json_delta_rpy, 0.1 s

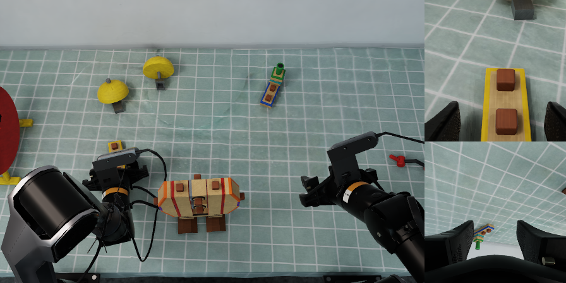R 225 -212 151, 53 20 -82, -35 94 0, 54. L 308 232 24, 84 22 -50, 25 -97 0, 56. Camera -7 -3 852, 40 0 -92, 1 -100 0

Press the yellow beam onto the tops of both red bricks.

{"right": {"grip": 0.56}, "left": {"position": {"x": 2.3, "y": 0.5, "z": -1.3}, "grip": 0.57}}
